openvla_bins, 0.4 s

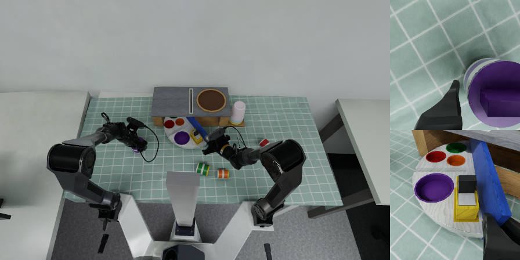R 61 42 968, -48 -31 82, 82 -48 31, 8. L -275 67 980, 10 32 94, 89 39 -23, 82. Camera 914, 2 -52 -85

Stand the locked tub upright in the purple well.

128 128 128 128 128 128 8 128 128 128 127 127 127 102
